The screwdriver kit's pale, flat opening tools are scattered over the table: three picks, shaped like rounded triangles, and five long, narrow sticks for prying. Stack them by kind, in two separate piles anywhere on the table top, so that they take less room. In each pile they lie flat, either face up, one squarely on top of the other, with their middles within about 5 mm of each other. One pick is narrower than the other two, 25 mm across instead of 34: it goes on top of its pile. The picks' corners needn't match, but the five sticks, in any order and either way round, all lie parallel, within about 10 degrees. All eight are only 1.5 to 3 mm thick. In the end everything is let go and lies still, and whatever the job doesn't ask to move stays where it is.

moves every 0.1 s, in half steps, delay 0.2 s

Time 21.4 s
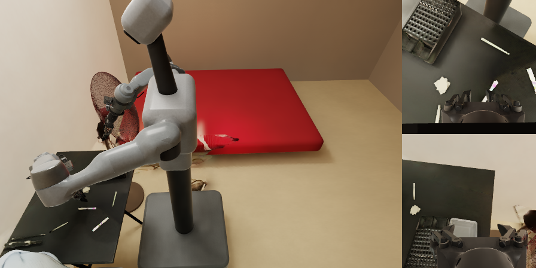C544 R362740496446583486478502597089e447680584 L360767409518598507560495420034e398648348

L576504407487480515500e586502411
L578506406487478515500e593512416
L568510432492484509500
L554514452495490506500
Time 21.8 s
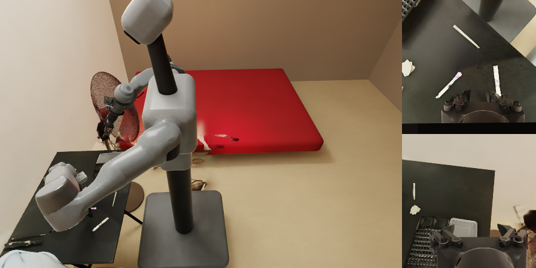C544 R362740496446583486478502597089e447680584 L373767388504600499574496432034e412645331

L525508477497494503500
L514504493
hold
hold
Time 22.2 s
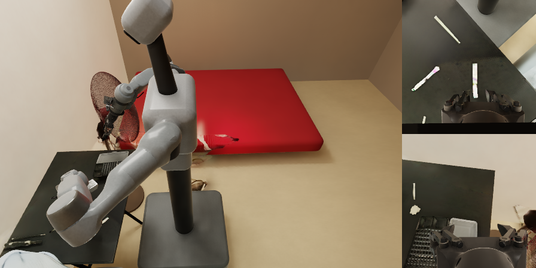C544 R362740496446583486478502597089e447680584 L379768382502600497577497436034e421646325

hold
L507516511500500500486
L509532521500498500486
L513536519498498499489
L510528513
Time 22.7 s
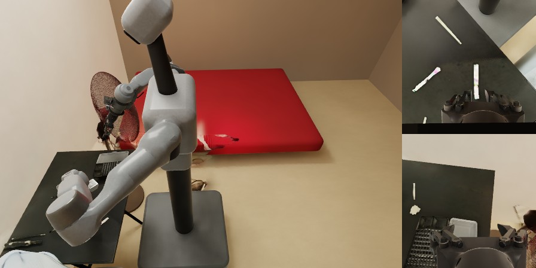C544 R362740496446583486478502597089e447680584 L380771384501600497577497437023e420647326

L506520508
L504514501
L503510500
L503510500
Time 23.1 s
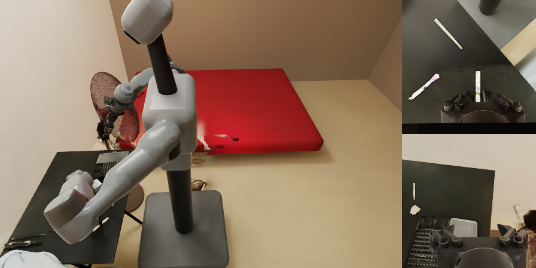C544 R362740496446583486478502597089e447680584 L381775386502600497578497437021e417649327

L503510500
L501508498
L503506500
L503504500
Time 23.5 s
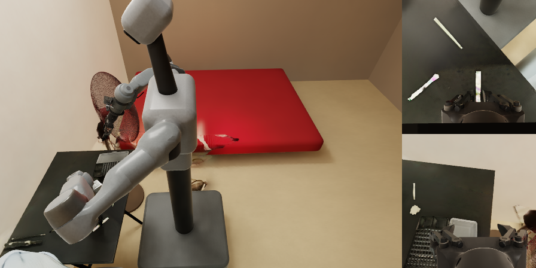C544 R362740496446583486478502597089e447680584 L380776386501600497578497437021e416650328

L504504498
L504504498
L503504500
hold
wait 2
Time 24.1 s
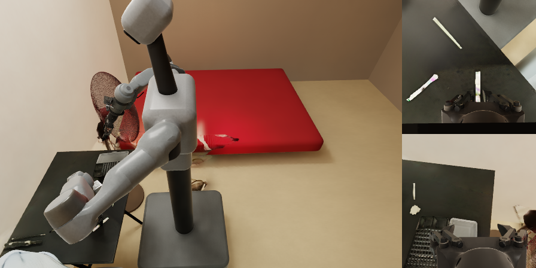C544 R362740496446583486478502597089e447680584 L381776386502600497578497437021e416650328

L500502500
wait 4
L501502498500498500487
L501502498500498500487
L503502500501500498491
hold
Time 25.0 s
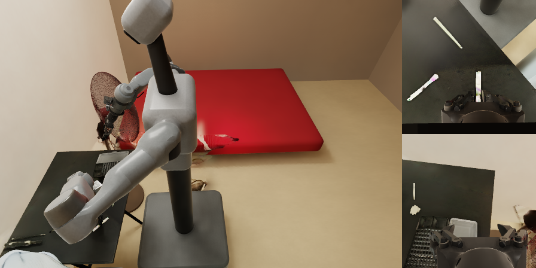C544 R362740496446583486478502597089e447680584 L381776386501600497578497438010e416650328

hold
hold
hold
L502480501
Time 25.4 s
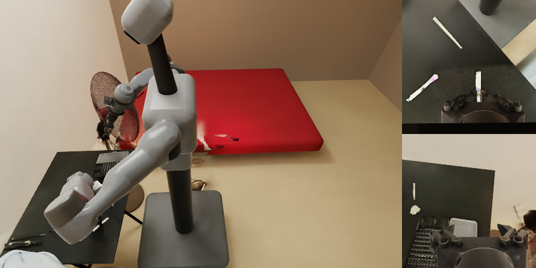C544 R362740496446583486478502597089e447680584 L381777386502600497578497437010e417649328

L502460501
L467452496500504503500
L437458494500508503500
L402466482500512503500
L382470478500516503500e475502520
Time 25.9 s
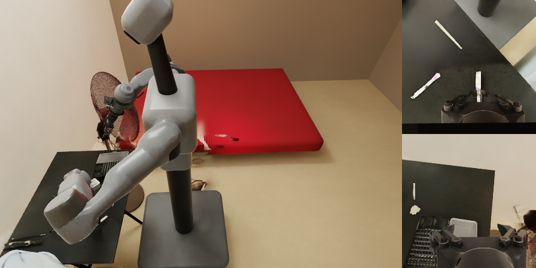C544 R362740496446583486478502597089e447680584 L377770385503600497576496435010e416647328

L373482473500516503500e468512525
L378496477500516500500
L379512473499514502500
L376520473499514502500
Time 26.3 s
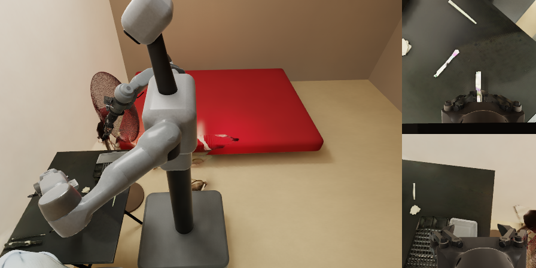C544 R362740496446583486478502597089e447680584 L355767381503600497566496425010e410648333

L403528475499512502500e462540541
L425528480500508503500e473542532
L464518490
L484502497
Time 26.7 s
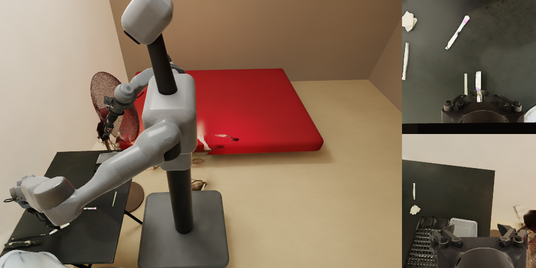C544 R362740496446583486478502597089e447680584 L335773377502600497558496418010e402652341

L493496502
L497496503
L497496503
L497496503
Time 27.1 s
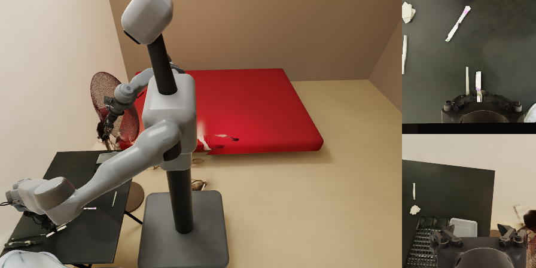C544 R362740496446583486478502597089e447680584 L334773377502600497558496418010e401655343

L497498503
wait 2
L496504517
L493510533500498500500
L494514535
L497516519
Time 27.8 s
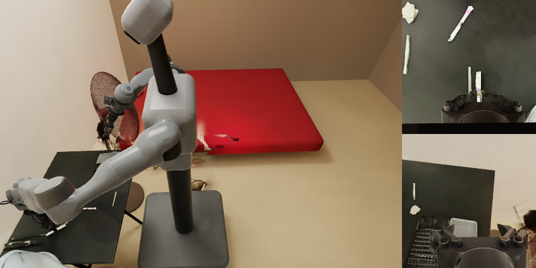C544 R362740496446583486478502597089e447680584 L332774380501600497558497419010e400655344

L499512504
L502508501
L500504500
hold
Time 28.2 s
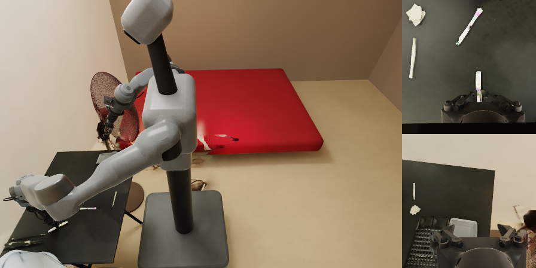C544 R362740496446583486478502597089e447680584 L332775383502600497558497419010e398656347

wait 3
L500502500500498500510
L500500500500498500510
L502500501500500500508
hold
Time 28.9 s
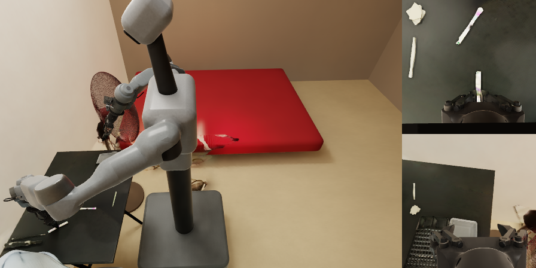C544 R362740496446583486478502597089e447680584 L332776383502600497559497419016e398657347

hold
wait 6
L498480499
L498460499
L512458520500514500500
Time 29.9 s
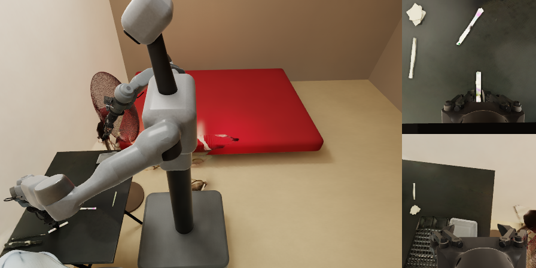C544 R362740496446583486478502597089e447680584 L333775383502600497559496419018e398656346

L530470539500528500500
L557484562501544498500
L569488570501552498500
L576496580503558497500e506502492
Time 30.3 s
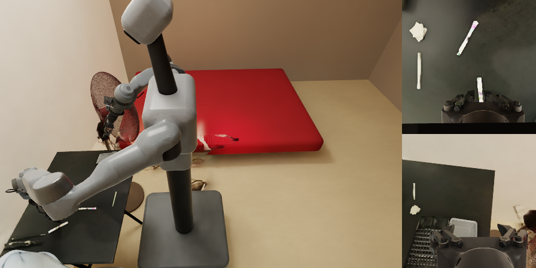C544 R362740496446583486478502597089e447680584 L338769389501600496544496410018e399653345

L576502580503558497500e501510498
L563510564503544497500
L551514551503534497500
L527510523500518497500
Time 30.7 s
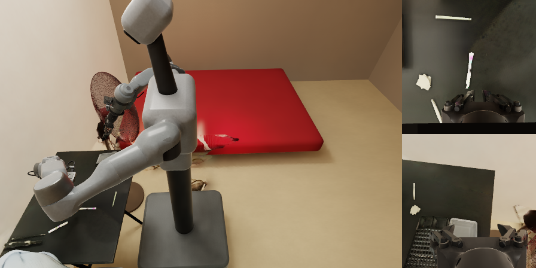C544 R362740496446583486478502597089e447680584 L351769404501600497507497400018e400652344

L515506507
L503504500
L503504500
L504504498
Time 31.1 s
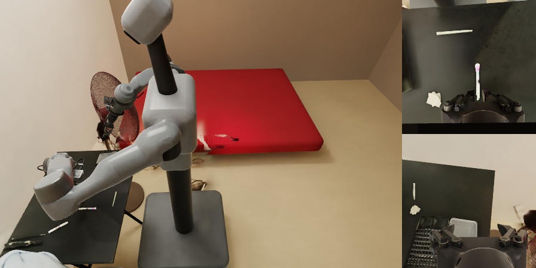C544 R362740496446583486478502597089e447680584 L354770407502600497499497400018e399653345

L504502498
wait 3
L511516499
L520532498
L523534498
L515524497
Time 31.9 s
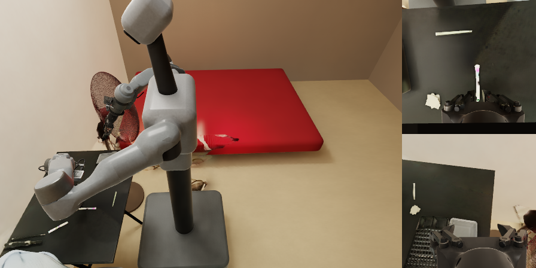C544 R362740496446583486478502597089e447680584 L356773407502600497499497400018e399654345

L506514500
L503510500
L500506500
L497506500
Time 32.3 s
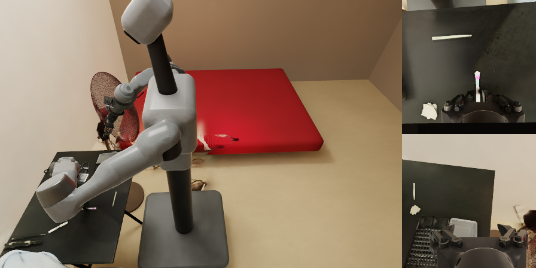C544 R362740496446583486478502597089e447680584 L358776407502600497499497400018e399656345

L497504500
L497504500
hold
hold
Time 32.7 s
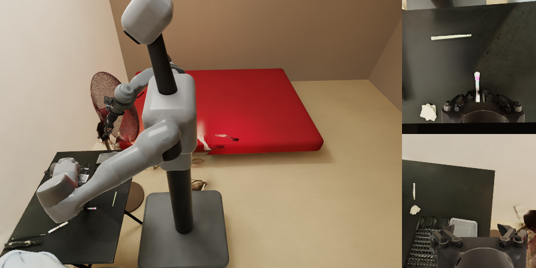C544 R362740496446583486478502597089e447680584 L358777406502600497499497400018e399656345

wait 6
L499502502502498501488
L499502502502498501488
L500502500500500500491
hold
hold
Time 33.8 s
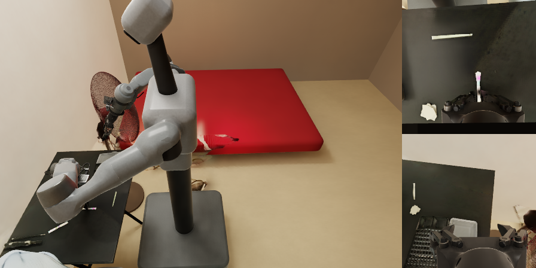C544 R362740496446583486478502597089e447680584 L358778407502600497500497400009e399656345

hold
L497480500
L499460502
L478454489500488503500
L458460478500478503500
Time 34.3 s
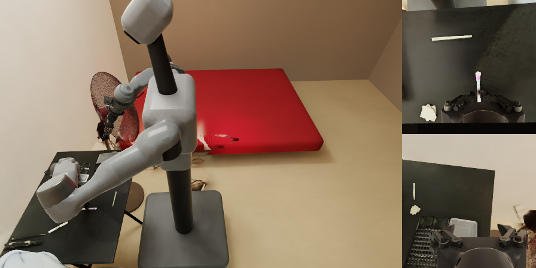C544 R362740496446583486478502597089e447680584 L359775406503600497500497400009e400655344

L438468458500466503500
L422472449499458504500
L417482443499454504500
L418488446499456504500
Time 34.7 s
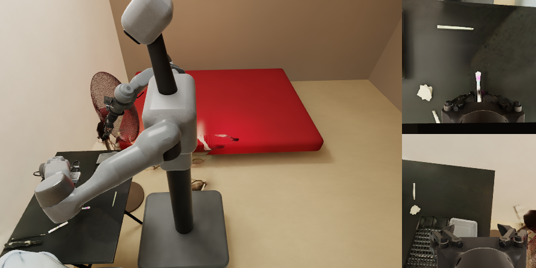C544 R362740496446583486478502597089e447680584 L350769399503600497522497402009e400653343

L420502445497456503500
L425514446499456502500e491534516
L440520457499464502500e493536515
L453520468500472503500
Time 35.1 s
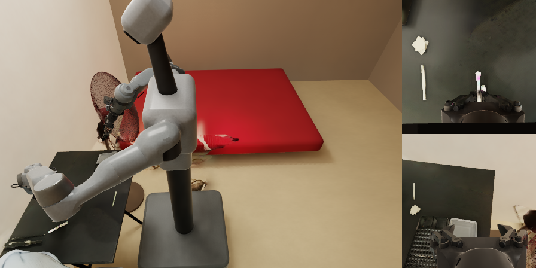C544 R362740496446583486478502597089e447680584 L335770388502600497550496414009e399655345

L476510488500486503500
L490502497
L496498505
L498498506
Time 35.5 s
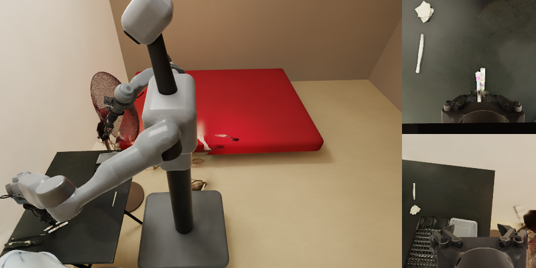C544 R362740496446583486478502597089e447680584 L329773384502600496561496421009e398659347

L496498505
L496498505
L499498504
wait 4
L511504496
L521510491
L520514488
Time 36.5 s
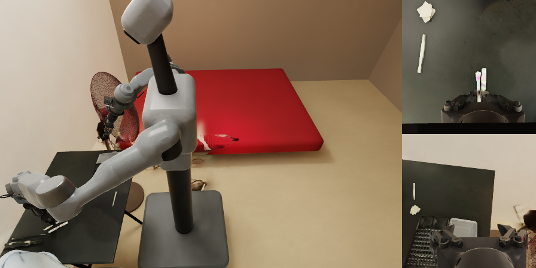C544 R362740496446583486478502597089e447680584 L329773385501600497561497421009e399659347

L519516490
L512512495
L507508495
L502506494
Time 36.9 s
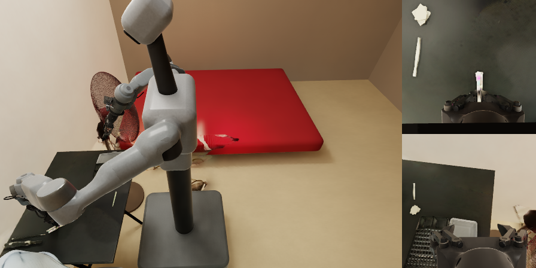C544 R362740496446583486478502597089e447680584 L332775384501600497561497421009e400660345

L502504494
L502504494
L502504494
L502504494
L501502496
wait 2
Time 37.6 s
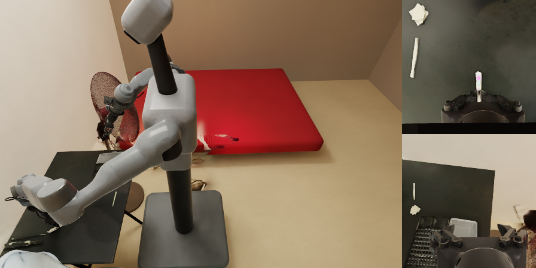C544 R362740496446583486478502597089e447680584 L333775383501600497561497421008e400660345

L501500498500500500510
L500500500500500500510
L500500500501500498508
hold
hold
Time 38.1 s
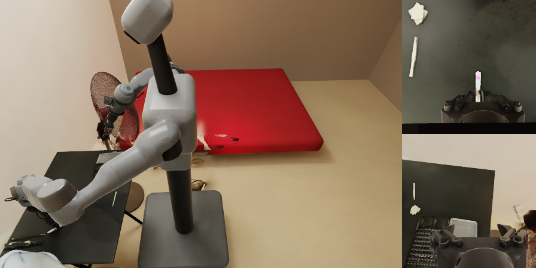C544 R362740496446583486478502597089e447680584 L333775383502600497561497421017e400660345

hold
hold
hold
hold
hold
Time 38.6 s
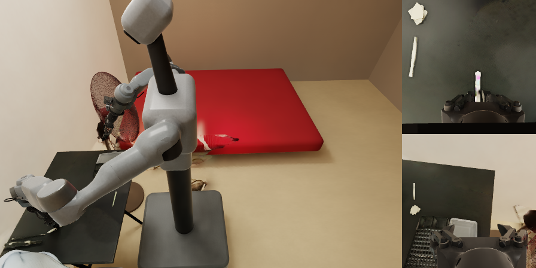C544 R362740496446583486478502597089e447680584 L333775383502600497561497421017e400660345

hold
L499480502
L499460502
L488458529499504502500
L480470557500508503500
L475482597502516501500
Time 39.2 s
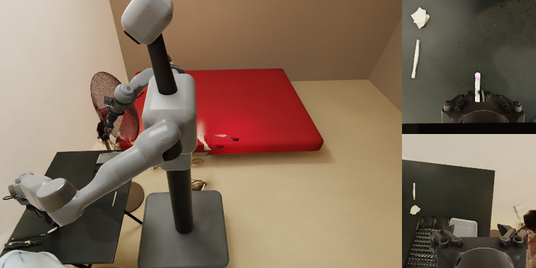C544 R362740496446583486478502597089e447680584 L333771384503600497561496421017e399659347

L469486607500518500500
L465494618500518500500e458524580
L468506612500516500500e463532584
L479518590502512501500
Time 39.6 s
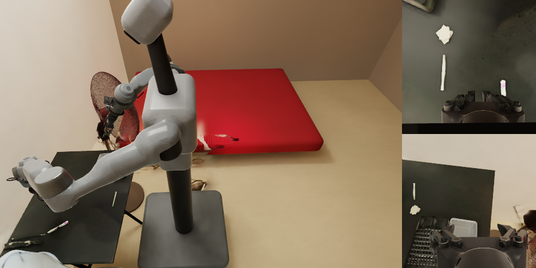C544 R362740496446583486478502597089e447680584 L327768406502600497550496413017e392660358

L481516565500510500500
L488510527
L495504506
L497500492
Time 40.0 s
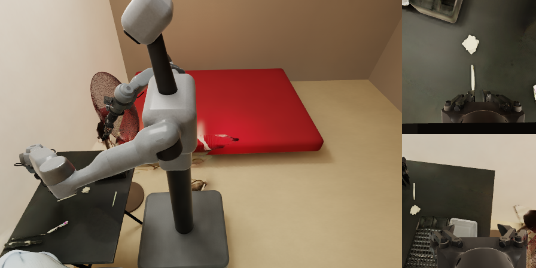C544 R362740496446583486478502597089e447680584 L324771421502600497543496410017e387664369

L500500494
L498500496
L498500496
hold
hold
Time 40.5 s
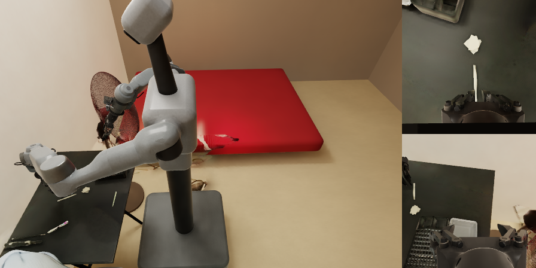C544 R362740496446583486478502597089e447680584 L324771420502600497543496410017e387664370

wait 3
L508516506
L514532514500498500500
L517536517
L513526516
L503516505
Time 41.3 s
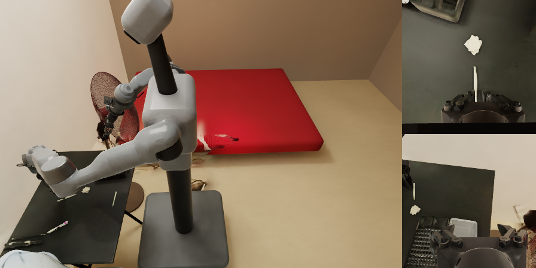C544 R362740496446583486478502597089e447680584 L326775422502600497544496410017e387666371

L502512504
L500510503
L502508504
L500506503
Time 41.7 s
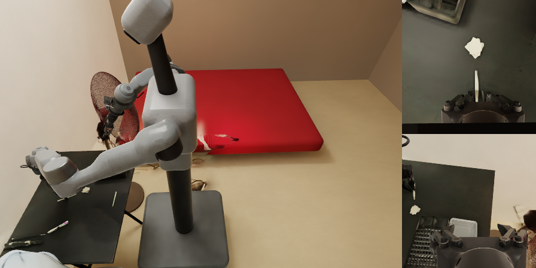C544 R362740496446583486478502597089e447680584 L326778422502600497545496411017e387667372

L502504504
L500504503
L502504504
L502504504
L502504504
L502504504
L502504504
L503504503
L503504503
L503504503500500500488
L503504503500500500488
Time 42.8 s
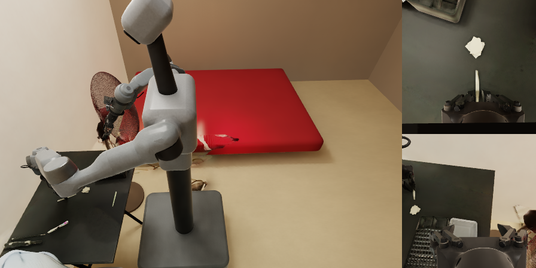C544 R362740496446583486478502597089e447680584 L326778422502600497545496411017e387668372

L503502500500500500492
hold
hold
hold
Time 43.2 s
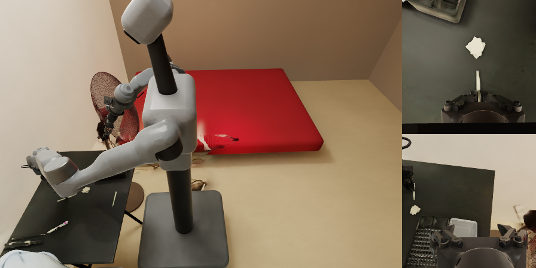C544 R362740496446583486478502597089e447680584 L326779423502600497545496411006e387667372

L502480501
L502460501
L495450472500496503500
L491450443500492503500
L498460404499486502500
L500464389500484503500
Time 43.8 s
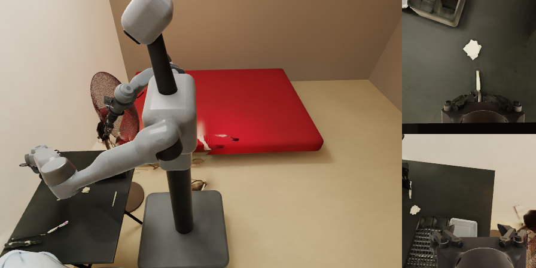C544 R362740496446583486478502597089e447680584 L327772417503600496547496412006e389664366

L500482379500482503500
L500496379500482503500
L501508403502488501500e536510449
L500514426500490500500e527514465
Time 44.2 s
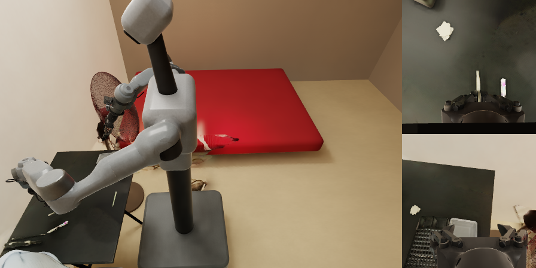C544 R362740496446583486478502597089e447680584 L329770393502600497557496418006e395662352

L499510470
L495500490
L494494500
L494494500
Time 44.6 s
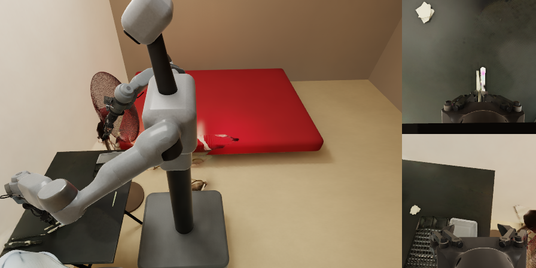C544 R362740496446583486478502597089e447680584 L329772384503600496560495421006e399663347

L493494502
L494494500
L496496499
L497496500
L497496500
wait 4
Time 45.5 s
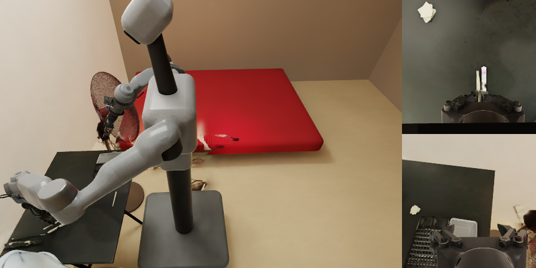C544 R362740496446583486478502597089e447680584 L328772384502600497561496421006e399663346

L512506495
L522512490
L522516493
L521518497
L516516500
L510514498
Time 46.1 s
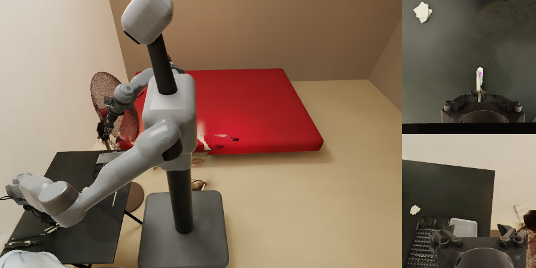C544 R362740496446583486478502597089e447680584 L331773383502600497561497421006e401663345

L507510501
L506508500
L506508500
L506508500
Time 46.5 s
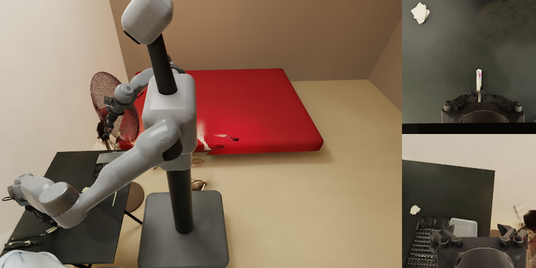C544 R362740496446583486478502597089e447680584 L331774383502600497561497421006e401663344

L507508501
L504506501
hold
hold
hold
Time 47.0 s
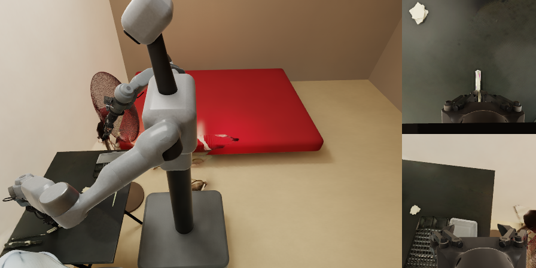C544 R362740496446583486478502597089e447680584 L332774383502600497561496421006e401663344

L500500500500500500510
L500500500500500500510
L500500500500500500508
hold
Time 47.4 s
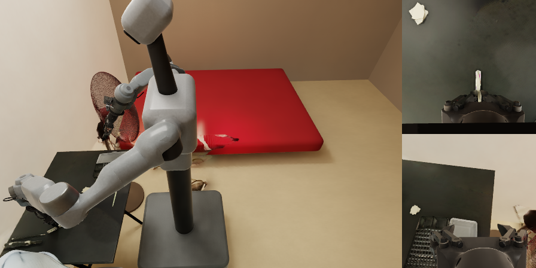C544 R362740496446583486478502597089e447680584 L332775383502600497561496421013e401664344

hold
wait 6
L500480500
L499460502
L523458517502486501500
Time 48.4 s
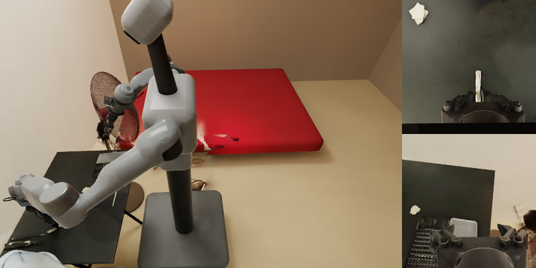C544 R362740496446583486478502597089e447680584 L333774383503600497561495421015e402663343

L545470533503474503500
L584482556506464500500
L602482568508454499500
L614490573510452498500
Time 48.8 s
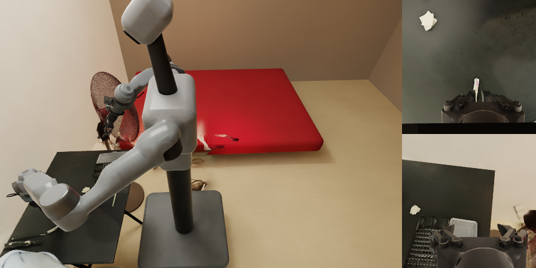C544 R362740496446583486478502597089e447680584 L341768388502600498575497433015e405662339

L617494573508452497500
L614498573508452497500
L611500573508452499500
L609504554506448500500
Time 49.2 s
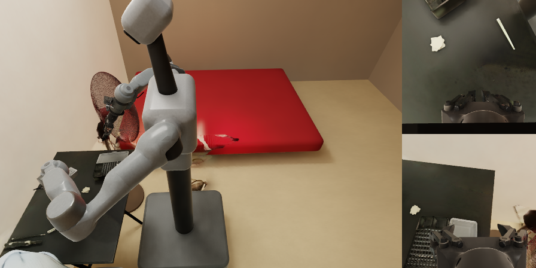C544 R362740496446583486478502597089e447680584 L363767402503600504594499466015e409661335

L572502545507474498500
L569502517496458502500e418294587
L571508503492454501500e436336590
L577512508493456499500e454396576
